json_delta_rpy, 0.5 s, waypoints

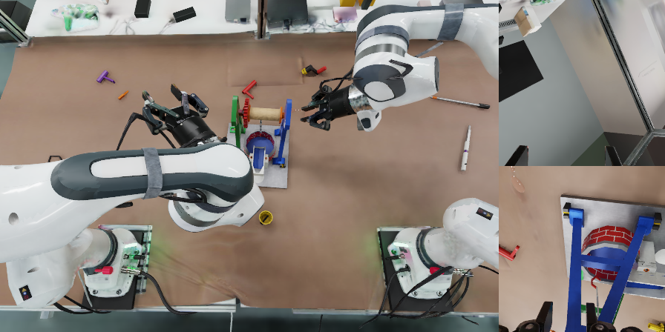R 399 -133 241, 21 59 -78, -98 9 -20, 30. L 338 246 457, 79 61 6, -58 70 43, 64. Camera -10 28 930, 33 2 -94, 0 -100 -3

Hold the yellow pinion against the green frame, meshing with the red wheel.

{"right": {"position": {"x": 0.7, "y": -0.4, "z": -0.2}, "rotation": {"roll": -0.1, "pitch": -0.1, "yaw": 0.0}, "grip": 0.36}, "left": {"position": {"x": -30.6, "y": 143.4, "z": -21.0}, "rotation": {"roll": -25.8, "pitch": -2.2, "yaw": 27.0}, "grip": 0.74}}
